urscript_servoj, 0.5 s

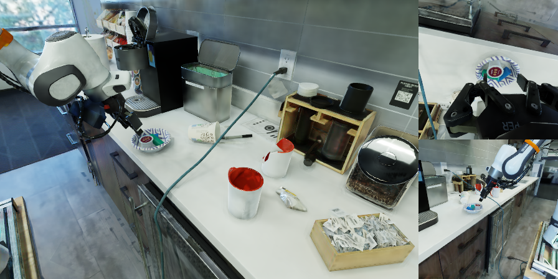R joints 7 -12 7 -157 5 171 -5, 481 112 105, 39 9 -92, -23 97 0, 68. Camera 247 -599 512, 53 66 -54, 78 -62 1
servoj([0.1195, -0.2104, 0.1224, -2.7425, 0.0903, 2.9769, -0.0808])
rq_move(58)

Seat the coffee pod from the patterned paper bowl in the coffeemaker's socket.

servoj([0.0984, -0.1929, 0.1380, -2.7267, 0.0631, 2.9915, -0.0544])
